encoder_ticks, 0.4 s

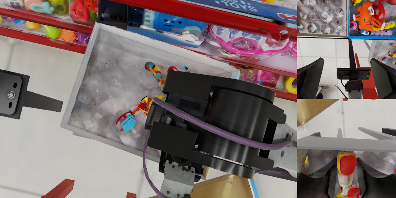R joints 86 137 27 23 -31 -91, -42 -102 50, -51 9 -86, 6 100 7, 35. L joints 12 86 109 -87 5 9, 276 360 538, 45 1 -89, 3 -100 1, 87. Camera -5 5 948, 7 -2 -100, 22 -98 4
3025,3602,2360,2312,1698,1014,35,2181,3030,3291,1060,2103,2153,87

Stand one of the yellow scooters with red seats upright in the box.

3017,3622,2368,2313,1695,1011,0,2181,3030,3291,1060,2103,2153,87
